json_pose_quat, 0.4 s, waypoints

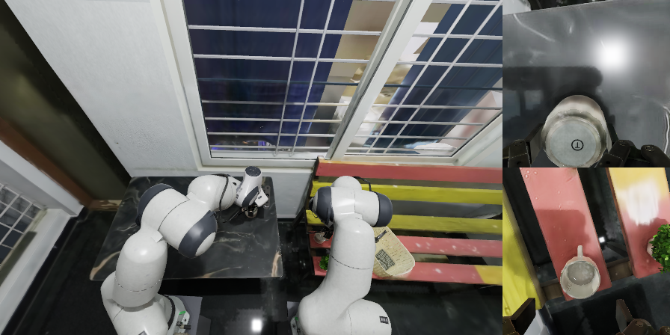R 466 -490 -108, -2 1 -100, -95 31 2, 88. L 503 -28 45, 0 -1 -100, -100 4 0, 70. Camera -47 -20 1081, 64 0 -77, 4 -100 3
{"right": {"position": [0.466, -0.490, -0.108], "rotation": [0.004, 0.588, -0.809, -0.009], "gripper": 0.088}, "left": {"position": [0.503, -0.028, 0.045], "rotation": [0.003, 0.692, -0.721, 0.001], "gripper": 0.070}}

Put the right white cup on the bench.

{"right": {"position": [0.466, -0.456, -0.028], "rotation": [-0.025, 0.543, -0.829, -0.128]}, "left": {"position": [0.502, -0.044, 0.098], "rotation": [0.095, 0.744, -0.662, -0.012], "gripper": 0.030}}
